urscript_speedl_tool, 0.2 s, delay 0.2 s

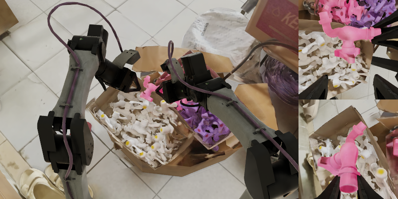R 47 783 391, -60 73 32, 77 43 47, 18. L -50 752 392, 58 81 -1, 68 -50 -53, 51. Camera 1299, 1 91 42, 100 -1 0

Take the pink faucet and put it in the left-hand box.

speedl(in_tool([0.002, 0.002, -0.002, 0.00, 0.01, 0.01]), a=5) # right
rq_move(255) # right
speedl(in_tool([-0.001, 0.003, 0.000, 0.02, -0.01, 0.01]), a=5) # left
rq_move(111) # left
